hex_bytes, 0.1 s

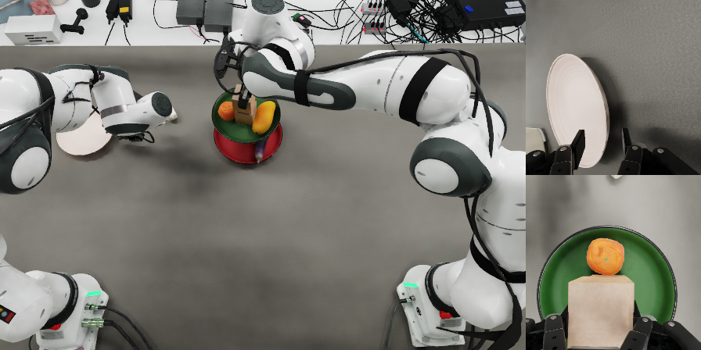R -37 821 608, -17 99 4, 23 0 97, 59. L -494 990 578, -68 72 16, 70 70 -17, 44. Camera 1053, 2 92 39, 100 -2 0

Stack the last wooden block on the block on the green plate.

7FC800805800800800C7C800800800800800800816
